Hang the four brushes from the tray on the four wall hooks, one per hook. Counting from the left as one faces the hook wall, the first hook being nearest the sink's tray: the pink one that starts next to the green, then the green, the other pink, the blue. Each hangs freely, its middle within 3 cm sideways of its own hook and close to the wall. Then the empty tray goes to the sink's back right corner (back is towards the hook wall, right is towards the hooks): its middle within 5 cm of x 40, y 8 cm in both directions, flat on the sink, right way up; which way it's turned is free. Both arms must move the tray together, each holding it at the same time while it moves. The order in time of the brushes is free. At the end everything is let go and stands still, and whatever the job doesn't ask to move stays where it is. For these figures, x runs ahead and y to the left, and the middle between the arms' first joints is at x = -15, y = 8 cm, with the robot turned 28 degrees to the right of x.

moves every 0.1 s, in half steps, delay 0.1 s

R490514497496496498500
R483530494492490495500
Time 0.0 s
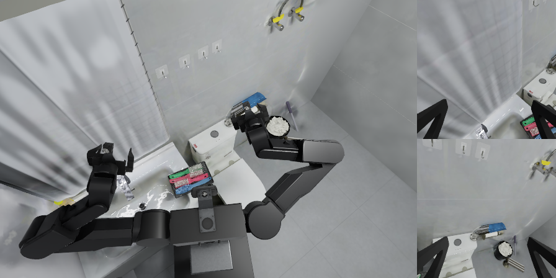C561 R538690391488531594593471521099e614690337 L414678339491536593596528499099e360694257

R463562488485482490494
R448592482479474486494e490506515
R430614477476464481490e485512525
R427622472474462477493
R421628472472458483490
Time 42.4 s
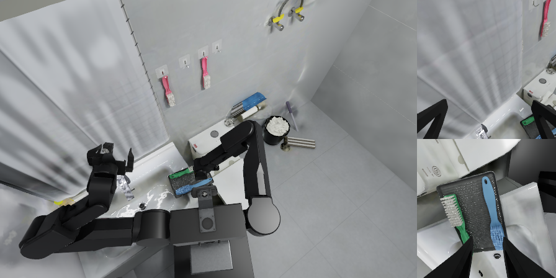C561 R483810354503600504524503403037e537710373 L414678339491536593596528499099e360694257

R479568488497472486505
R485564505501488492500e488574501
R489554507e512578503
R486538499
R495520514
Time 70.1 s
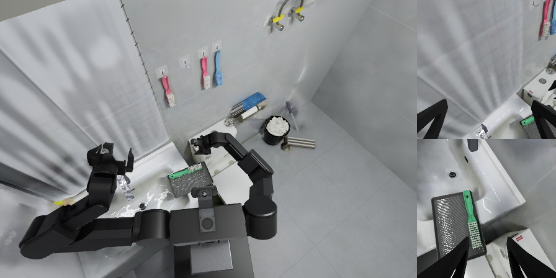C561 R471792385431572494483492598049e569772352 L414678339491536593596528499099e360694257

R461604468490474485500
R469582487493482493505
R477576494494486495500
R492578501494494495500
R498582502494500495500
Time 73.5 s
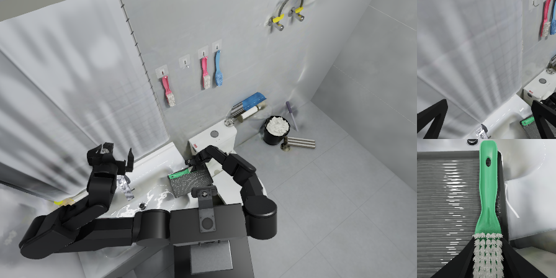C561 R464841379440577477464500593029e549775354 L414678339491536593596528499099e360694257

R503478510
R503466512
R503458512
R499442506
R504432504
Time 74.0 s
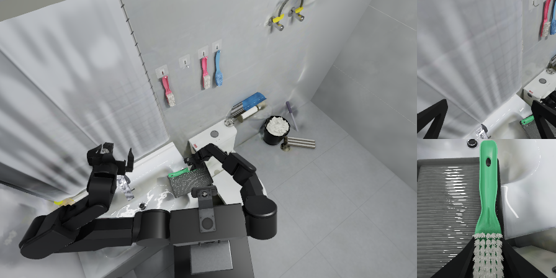C561 R463835380441577476464502593029e550774355 L414678339491536593596528499099e360694257

R510430503504500504490
R510436499
R507462495e526494503
R504486496e516492504
R510502497
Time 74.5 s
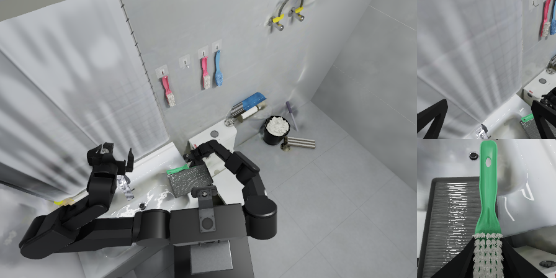C561 R464824379440577476464501593029e555774354 L414678339491536593596528499099e360694257

R508496503
R508496503
R508496503
R506496503
R500496500
R498496500
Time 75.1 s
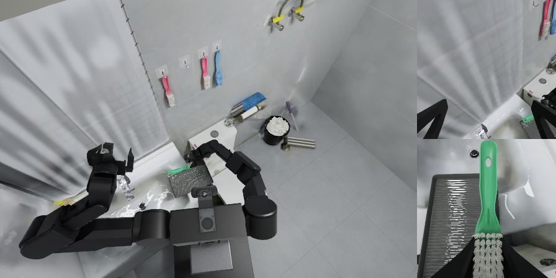C561 R465824380440577477464500593029e556773355 L414678339491536593596528499099e360694257

hold
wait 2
R508482503502506504490
R515464508505512507490
R533434510511522513490
R542416506510530519490
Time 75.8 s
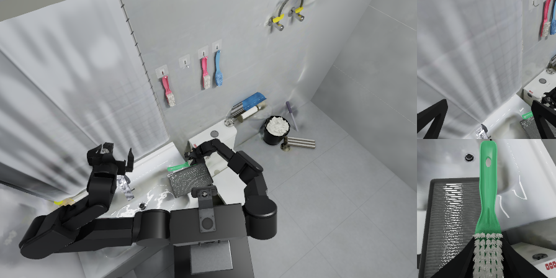C561 R467815384435575486474495596029e562774352 L414678339491536593596528499099e360694257

R548396503511532527490
R547378511515536532490
R546366519517536534490e577506456
R546366519517536534490e566502463
R547372527517536530490
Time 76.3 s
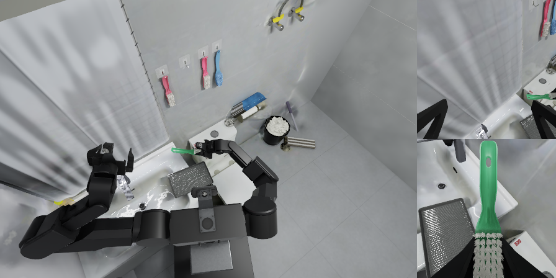C561 R479785391419556519511482598029e580778343 L414678339491536593596528499099e360694257

R541372526515536534490
R533374532512534535490
R534374540512534535490
R531376551512536535490e489502505
R524376555514536536490e478500516
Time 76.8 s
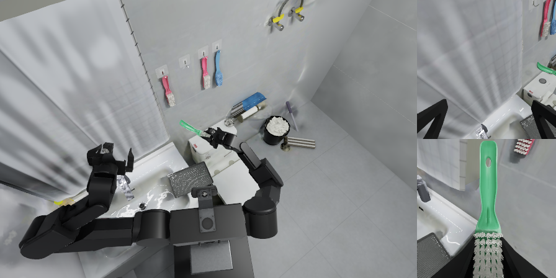C561 R491754403419528552549481585029e583778340 L414678339491536593596528499099e360694257

R514372554516532536490
R512360560518530540490
R514368560518528540490
R516378562514528538490
R512404562511524533490e450480539
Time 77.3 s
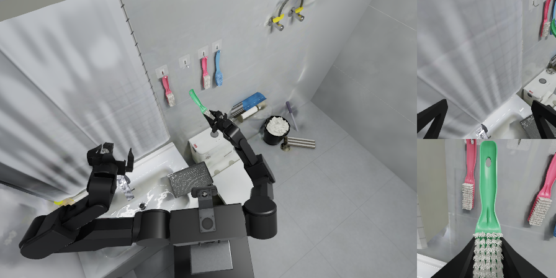C561 R495722417433494574574490566029e574777346 L414678339491536593596528499099e360694257

R504422559509518529490e456476538
R494460556504514517490
R478482552501510514490
R471502549499506510490
R467512547500504504490
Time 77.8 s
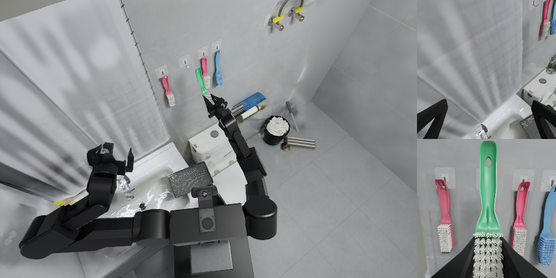C561 R494708428444477579582499558029e564773353 L414678339491536593596528499099e360694257

R465522545
R464526540
R471524531
R477520524
R486512515
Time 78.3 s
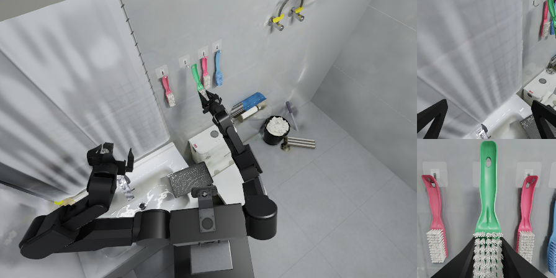C561 R489712435445477580583500556029e559772356 L414678339491536593596528499099e360694257

R489508507
R490504503
R492504503
R492504503
R492504503
R494504503
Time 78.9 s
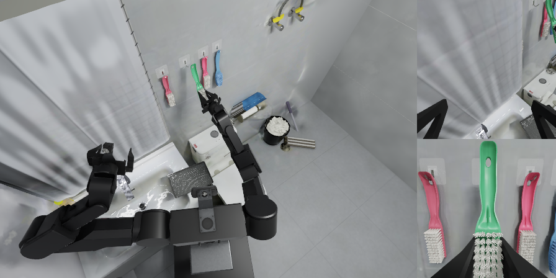C561 R488712436445477581583500556029e559771356 L414678339491536593596528499099e360694257

R498502502
hold
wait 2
R493504505
R489508509
R485512510
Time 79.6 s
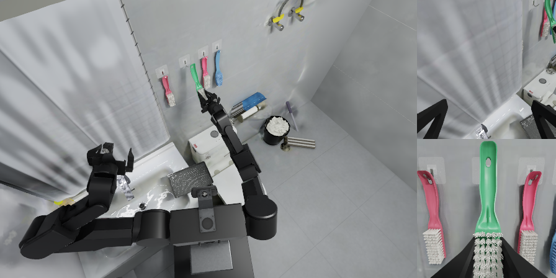C561 R487713437446477581583500556029e557771356 L414678339491536593596528499099e360694257

R485512510
R487510511
R485508510
R489506507
R496504504
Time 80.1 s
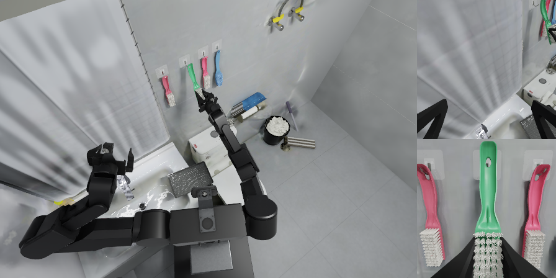C561 R483715439446478581583500556029e555771357 L414678339491536593596528499099e360694257

hold
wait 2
R498504502
R495506506
R495508510
R493508511
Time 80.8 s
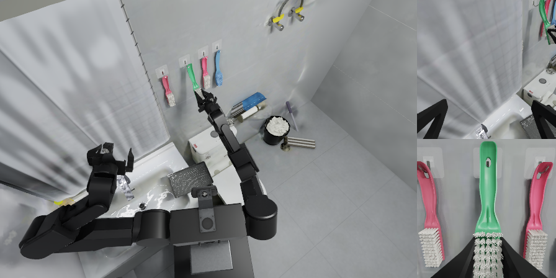C561 R483716440446478581583500556029e555771357 L414678339491536593596528499099e360694257

R491508509
R491508507
R491510507
R493508509
R491508511504500504490
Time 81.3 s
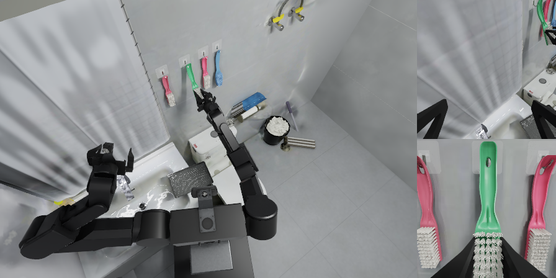C561 R482717443446477581583500556029e554770357 L414678339491536593596528499099e360694257

R489508513507500507490
R484520518509500509490
R483526524515500512490
R481534530515500512490
R480538534515500512490
